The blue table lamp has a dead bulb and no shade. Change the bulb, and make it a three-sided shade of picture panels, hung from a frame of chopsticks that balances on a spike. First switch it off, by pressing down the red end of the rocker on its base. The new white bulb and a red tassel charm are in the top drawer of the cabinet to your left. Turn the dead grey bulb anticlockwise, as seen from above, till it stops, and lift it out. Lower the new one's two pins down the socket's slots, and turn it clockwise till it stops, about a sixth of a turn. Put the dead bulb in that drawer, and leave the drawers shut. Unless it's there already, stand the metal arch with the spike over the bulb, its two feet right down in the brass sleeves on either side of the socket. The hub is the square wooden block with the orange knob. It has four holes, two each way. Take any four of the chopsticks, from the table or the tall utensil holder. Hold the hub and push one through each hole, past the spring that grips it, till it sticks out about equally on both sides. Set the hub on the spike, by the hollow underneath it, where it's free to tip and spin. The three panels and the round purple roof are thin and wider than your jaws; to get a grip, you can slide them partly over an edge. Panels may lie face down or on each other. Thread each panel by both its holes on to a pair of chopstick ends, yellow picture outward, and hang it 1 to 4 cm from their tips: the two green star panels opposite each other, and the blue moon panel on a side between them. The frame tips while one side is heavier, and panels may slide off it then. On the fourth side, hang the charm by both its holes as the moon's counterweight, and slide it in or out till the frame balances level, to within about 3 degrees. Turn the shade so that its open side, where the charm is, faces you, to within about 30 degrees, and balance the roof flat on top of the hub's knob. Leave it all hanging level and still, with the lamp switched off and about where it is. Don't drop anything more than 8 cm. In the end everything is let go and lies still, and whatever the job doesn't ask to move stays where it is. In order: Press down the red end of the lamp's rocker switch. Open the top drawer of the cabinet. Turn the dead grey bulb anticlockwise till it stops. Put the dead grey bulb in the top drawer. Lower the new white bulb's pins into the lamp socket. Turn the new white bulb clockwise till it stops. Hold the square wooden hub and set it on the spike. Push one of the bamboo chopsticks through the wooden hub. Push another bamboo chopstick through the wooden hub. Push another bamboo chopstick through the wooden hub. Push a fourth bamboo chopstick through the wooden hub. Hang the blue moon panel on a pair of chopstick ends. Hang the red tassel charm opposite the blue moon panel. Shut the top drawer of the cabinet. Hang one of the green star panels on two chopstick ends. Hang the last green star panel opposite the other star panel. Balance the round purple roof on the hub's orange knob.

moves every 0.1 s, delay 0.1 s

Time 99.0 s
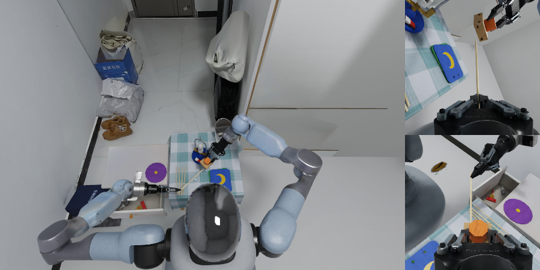C557 R503776382444575465431482570032e611712347 L471788346595531506531413462003e369712271

Re501486502 L498497496500501498498
R502500501 L499495496
L500498497
L500499498
hold
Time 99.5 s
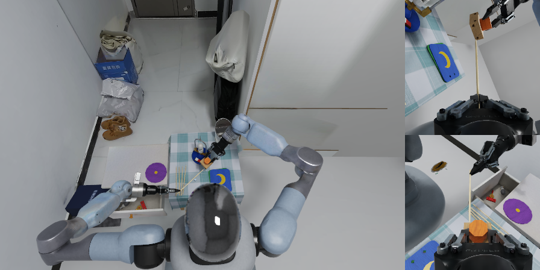C557 R503776382444575465431482570032e611709347 L470787345595530506530412462003e369711271

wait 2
R498501499
R496502498
R496502498
R495503497500498500490
R494503496e495492505
